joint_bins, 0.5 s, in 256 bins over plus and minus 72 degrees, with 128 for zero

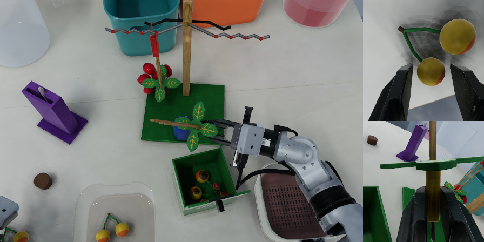R joints -40 -61 39 19 42 -32 46, 338 -99 141, 40 91 -13, 82 -30 49, 12. L joints -71 98 -91 -13 -73 54 -19, 168 309 15, -2 0 -100, -49 -87 1, 39. Camera 80 -32 682, 45 -4 -89, -9 -100 0

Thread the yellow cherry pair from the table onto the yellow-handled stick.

128 128 128 128 128 128 128 0 127 128 128 127 128 130 128 83
